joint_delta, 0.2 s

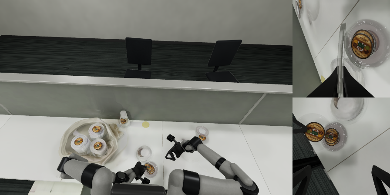R joints -41 87 -49 -133 62 47 -35, 321 -177 203, -1 55 -83, 75 -55 -38, 87. L joints -49 53 -111 -131 -42 39 0, 246 -13 122, 50 -59 -64, -50 41 -77, 5. Camera -101 -22 1197, 69 3 -72, 6 -100 2

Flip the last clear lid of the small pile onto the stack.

R497499504488441511467503 L478467463508457542477495
